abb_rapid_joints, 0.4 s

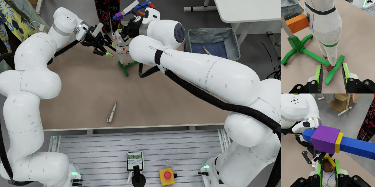R joints 54 2 -9 -113 49 173 -50, 583 59 338, 58 65 -50, 75 -66 1, 25. L joints 0 38 -4 -78 -52 87 125, 607 129 138, -40 -79 -47, -89 45 1, 40. Camera -140 -8 1093, 45 -1 -89, -4 -100 -1
T_ROB_R: MoveAbsJ [53.6,2.4,-9.3,-113.0,49.2,172.7,-50.1], vmax, fine, tool0;
T_ROB_R: g_MoveTo 25.2;
T_ROB_L: MoveAbsJ [0.1,37.7,-3.8,-77.6,-52.0,86.8,125.0], vmax, fine, tool0;
T_ROB_L: g_MoveTo 39.9;

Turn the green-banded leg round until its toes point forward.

T_ROB_R: MoveAbsJ [53.4,2.6,-9.3,-112.8,49.3,172.6,-50.1], vmax, fine, tool0;
T_ROB_R: g_MoveTo 0.4;
T_ROB_L: MoveAbsJ [-2.0,35.3,-3.8,-83.8,-53.8,92.1,126.4], vmax, fine, tool0;
T_ROB_L: g_MoveTo 40.0;
